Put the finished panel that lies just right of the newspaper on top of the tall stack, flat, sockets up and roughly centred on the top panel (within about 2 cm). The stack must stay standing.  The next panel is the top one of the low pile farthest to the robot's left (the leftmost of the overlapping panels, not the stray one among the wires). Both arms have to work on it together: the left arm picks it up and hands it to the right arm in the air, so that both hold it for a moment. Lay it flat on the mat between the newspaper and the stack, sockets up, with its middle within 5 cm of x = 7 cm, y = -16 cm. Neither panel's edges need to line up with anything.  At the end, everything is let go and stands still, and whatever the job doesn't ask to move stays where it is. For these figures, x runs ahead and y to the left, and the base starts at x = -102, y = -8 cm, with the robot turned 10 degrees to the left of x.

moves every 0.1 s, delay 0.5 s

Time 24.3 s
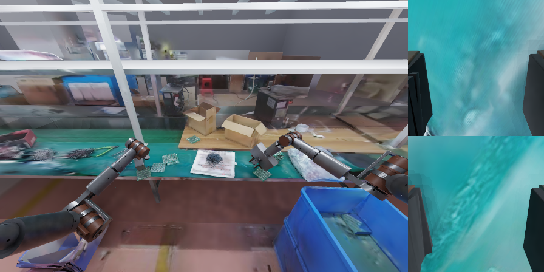C533 R581663410476590537450456575037e645600321 L401662415479587544536549421037e388625316 E500534

R505500493 L501500497
R506501493 L501500496
R505501493 L502501496
R505501493 L501500496
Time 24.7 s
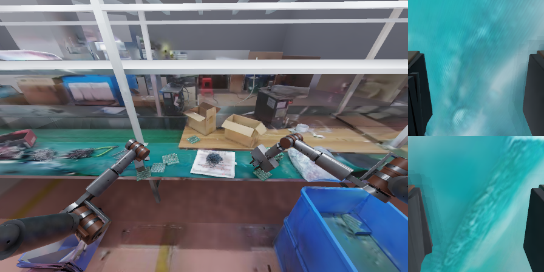C533 R582664408475590537450456574037e647600320 L402663413479587544536549421037e388626315 E500534

R505501492 L501500496
R506501492 L502500497
R505501493 L502500496
R503494497 L501495498
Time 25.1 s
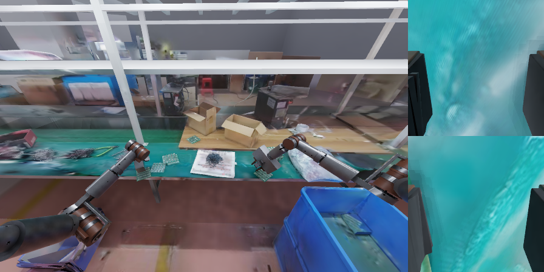C533 R583663405475589537450455574037e650600318 L402662412479587544536549421037e388627314 E500534

R501488499 L500490500
R500486500 L500487501
R500488501 L500488501
R502493496502506501500 L501494495502505500500
